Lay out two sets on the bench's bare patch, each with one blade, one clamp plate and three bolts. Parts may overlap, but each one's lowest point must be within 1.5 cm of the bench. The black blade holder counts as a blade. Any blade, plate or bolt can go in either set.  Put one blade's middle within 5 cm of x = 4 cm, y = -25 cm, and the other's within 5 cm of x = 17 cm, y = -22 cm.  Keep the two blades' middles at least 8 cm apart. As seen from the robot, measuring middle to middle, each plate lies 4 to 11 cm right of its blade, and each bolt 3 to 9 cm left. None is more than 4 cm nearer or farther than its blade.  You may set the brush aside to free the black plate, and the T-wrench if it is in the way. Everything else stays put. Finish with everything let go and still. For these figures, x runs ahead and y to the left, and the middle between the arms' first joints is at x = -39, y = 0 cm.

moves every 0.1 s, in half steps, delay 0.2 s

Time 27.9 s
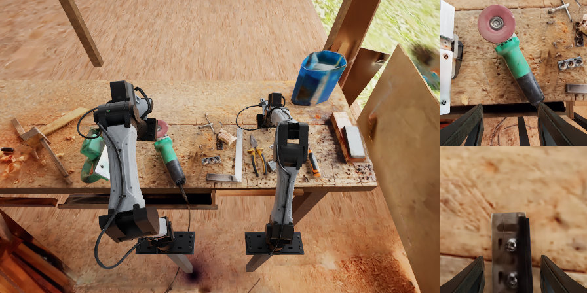C557 R555730435492586550599501514054 L440659364499589546600501498051

R402342453519428497500
R366354423518402499500
R338378406516386500500
R332406397516380500500
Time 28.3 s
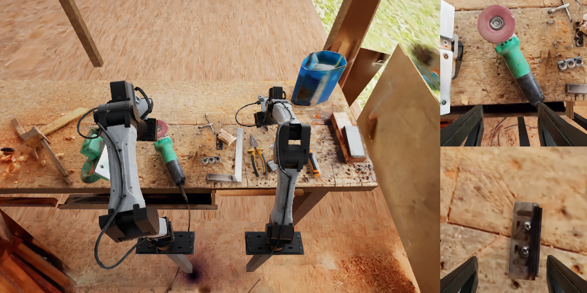C557 R549720428485589543595502530063 L440659364499589546600501498051

R336424394516380500500
R342428395518380503500
R344426397520380503500
R348430400521382505500
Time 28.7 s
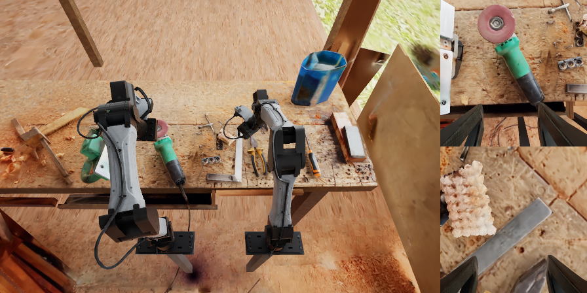C557 R525718408466592521564506577063 L440659364499589546600501498051

R351438402523384508500
R369456417523398510500
R387476432522412512500
R429506461519442511500
